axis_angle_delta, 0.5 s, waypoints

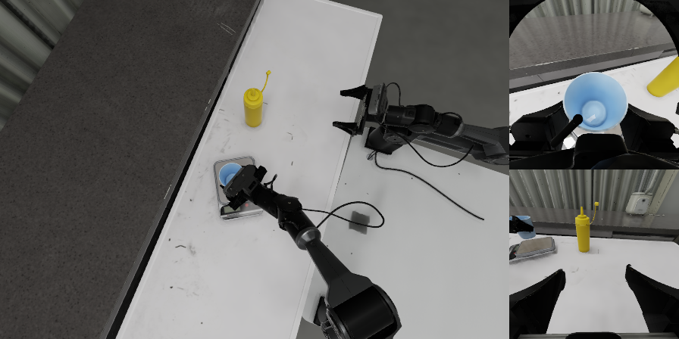R 179 -290 143, 96 5 -28, 8 -99 8, 100. L 411 34 124, 80 -23 -55, -30 -95 -3, 68. Camera 290 165 855, 9 -24 -97, -93 -36 0

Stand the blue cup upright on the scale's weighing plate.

right position: 0.0 0.0 0.0
left position: 0.1 -1.9 -3.4; rotation: -0.58 0.23 -0.78 2.5; gripper: 6.2
